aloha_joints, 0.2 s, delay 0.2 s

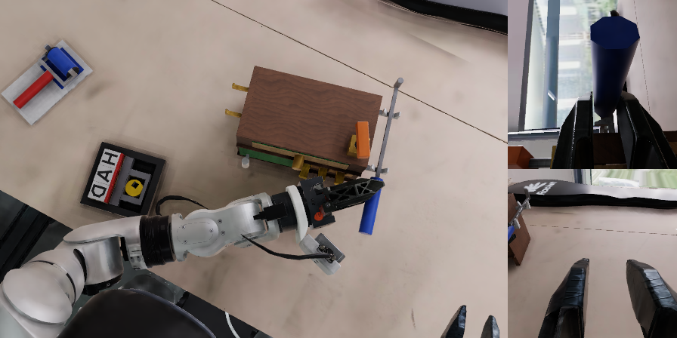R joints 32 -39 -33 -36 51 15 16, 236 -265 141, 96 18 -21, 18 -98 0, 30. L joints -34 12 -47 5 69 8 0, 326 -97 96, 71 -70 -1, -1 1 -100, 16. Camera 146 -27 832, 17 10 -98, 50 -87 0
[-0.593, 0.210, -0.813, 0.082, 1.209, 0.133, 0.001, 0.19, 0.551, -0.685, -0.574, -0.636, 0.895, 0.263, 0.272, 0.36]

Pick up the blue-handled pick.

[-0.599, 0.214, -0.804, 0.014, 1.211, 0.150, -0.068, 0.00, 0.551, -0.685, -0.574, -0.636, 0.895, 0.263, 0.272, 0.36]
